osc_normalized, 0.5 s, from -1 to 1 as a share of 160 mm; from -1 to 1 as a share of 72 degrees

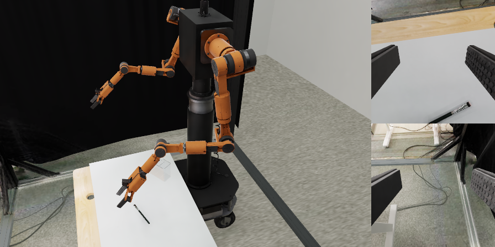R 612 -404 228, 74 -1 -67, 0 -100 0, 73. L 538 383 138, 66 1 -75, -7 -99 -7, 72. Base. Camera 511 1367 1218, -24 -79 -56, -96 30 0

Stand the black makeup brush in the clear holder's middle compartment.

[0.000, 0.000, 0.000, 0.000, 0.000, 0.000, -1.00, -0.138, -0.423, -0.490, 0.199, 0.299, -0.382, -0.99, 0.000, 0.000, 0.000]
